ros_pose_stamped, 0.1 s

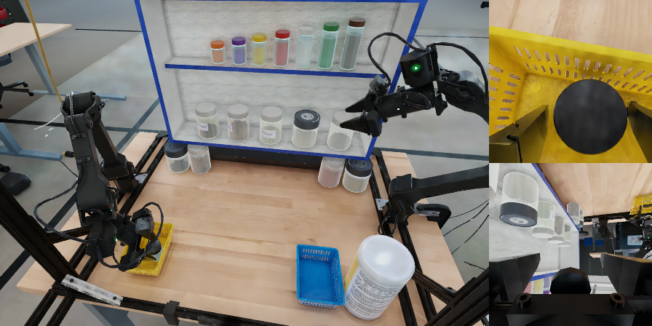R 58 -252 349, 23 83 -50, -96 27 0, 80. L -226 257 38, 12 -48 -87, -97 -25 0, 57. Camera -604 -89 740, 74 14 -66, 16 -99 -2
right_pose: {position: {x: 0.0584, y: -0.2521, z: 0.3495}, orientation: {x: -0.523, y: 0.690, z: 0.302, w: 0.398}}
right_gripper: {position: 0.0797}
left_pose: {position: {x: -0.2257, y: 0.2574, z: 0.0383}, orientation: {x: 0.766, y: -0.590, z: 0.201, w: 0.156}}
left_gripper: {position: 0.0567}

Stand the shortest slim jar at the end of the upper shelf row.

right_pose: {position: {x: 0.0587, y: -0.2488, z: 0.3463}, orientation: {x: -0.526, y: 0.693, z: 0.300, w: 0.392}}
right_gripper: {position: 0.0798}
left_pose: {position: {x: -0.2249, y: 0.2563, z: 0.0354}, orientation: {x: 0.766, y: -0.591, z: 0.201, w: 0.155}}
left_gripper: {position: 0.0271}
